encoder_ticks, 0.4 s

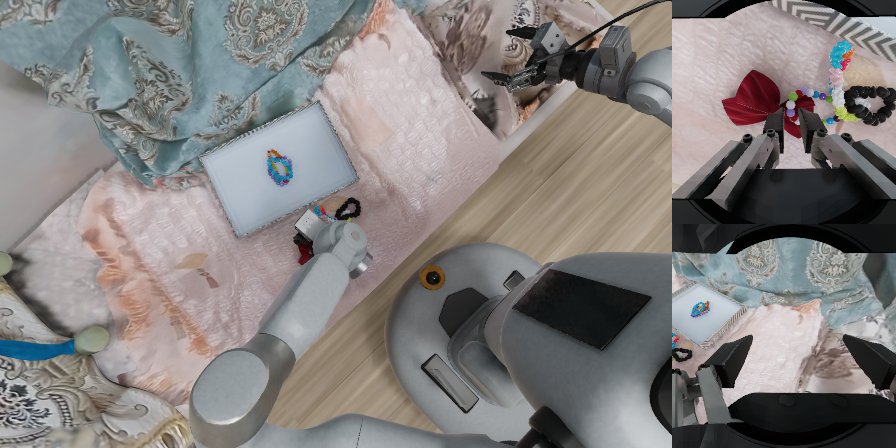R joints -104 44 58 127 46 -33 -6, 426 -339 280, 81 20 -55, 25 -97 1, 98. L joints -20 -57 100 -99 -144 0 -47, 408 155 28, 19 0 -98, 10 -100 2, 18. Camera 318 197 1143, 9 -8 -99, -69 -72 0
863,2552,2704,3494,2574,1668,1975,98,1823,1404,3185,923,410,2043,1510,18

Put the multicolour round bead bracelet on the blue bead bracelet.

863,2552,2704,3494,2574,1668,1975,98,1830,1399,3181,937,411,2047,1512,2
